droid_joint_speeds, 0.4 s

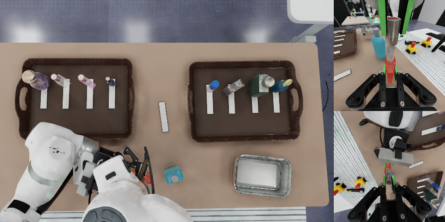R joints 10 12 50 -105 -12 110 -11, 333 74 176, 0 1 -100, 96 -26 0, 23. L joints -42 11 26 -139 -73 103 150, 336 79 52, -37 -84 -39, -91 41 0, 28. Camera 465 13 854, 10 -3 -99, 0 -100 3

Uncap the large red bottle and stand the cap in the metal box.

[0.00, 0.00, 0.00, 0.00, 0.00, 0.00, 0.01, 1.00, 0.00, 0.00, 0.00, 0.00, 0.00, 0.00, 0.00, 1.00]
